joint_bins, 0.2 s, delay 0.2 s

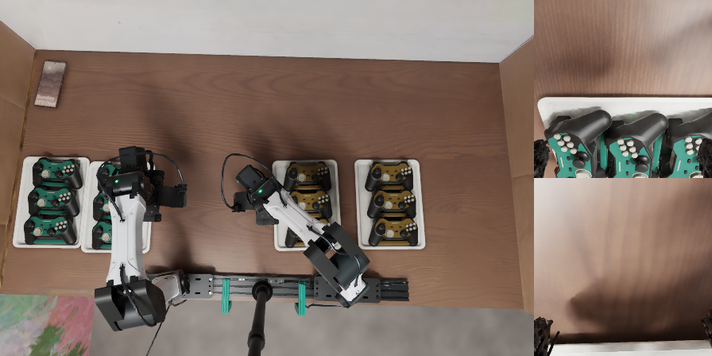R joints 45 113 72 -47 -1 -50, 256 0 29, 1 2 -100, 100 8 1, 91. L joints 11 86 67 -70 -3 102, 252 313 145, 2 8 -100, -100 1 -1, 92. Camera 142 8 1147, 17 -1 -99, 2 -100 1

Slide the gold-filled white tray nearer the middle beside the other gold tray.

127 130 127 130 127 128 255 128 128 128 128 128 128 255
